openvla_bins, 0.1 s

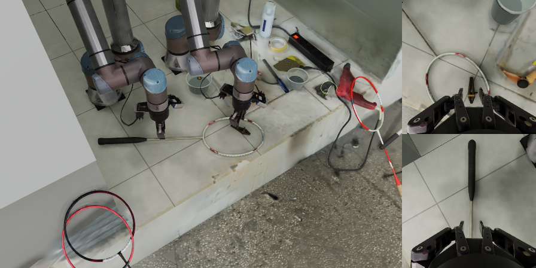R -156 -8 1431, 0 58 81, -6 -81 58, 44. L 157 -52 1463, 0 58 82, 54 -69 49, 45. Camera 1223, 0 -58 -82

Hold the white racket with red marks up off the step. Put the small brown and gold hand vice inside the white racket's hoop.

128 131 132 128 128 128 92 128 131 132 128 128 128 118
